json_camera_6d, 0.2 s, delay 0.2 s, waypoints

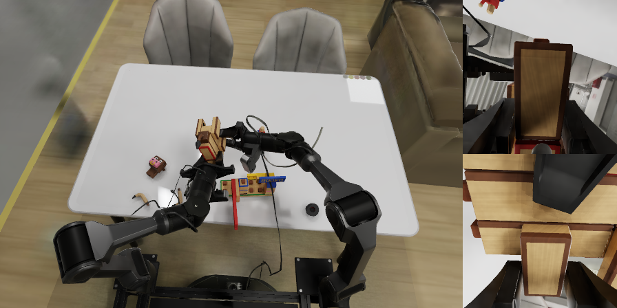R -21 -50 876, -91 -12 39, -26 -55 -79, 31. L -57 7 842, 15 -62 77, -96 9 26, 31. Camera 960, 0 -51 -86
{"right": {"position": [-0.021, -0.050, 0.876], "rotation": [-0.311, 0.825, -0.473, -0.261, -0.552, -0.792], "gripper": 0.031}, "left": {"position": [-0.057, 0.007, 0.842], "rotation": [0.233, 0.781, 0.579, -0.961, 0.093, 0.261], "gripper": 0.031}}

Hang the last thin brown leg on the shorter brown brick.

{"right": {"position": [-0.009, -0.059, 0.876], "rotation": [-0.347, 0.819, -0.457, -0.229, -0.546, -0.806], "gripper": 0.000}, "left": {"position": [-0.077, 0.004, 0.846], "rotation": [0.255, 0.759, 0.599, -0.964, 0.156, 0.213], "gripper": 0.000}}
